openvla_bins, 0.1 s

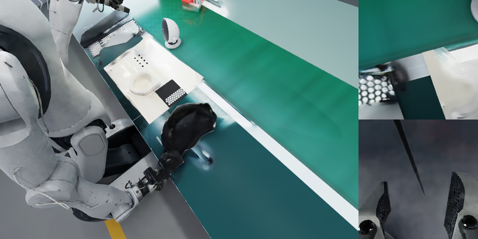R -72 273 797, 75 -40 53, 61 73 -31, 47. L -270 -599 817, 84 -8 53, 37 81 -46, 121. Camera 625, -16 -42 -89

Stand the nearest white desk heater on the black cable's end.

126 126 119 126 135 119 124 128 128 128 128 128 128 255
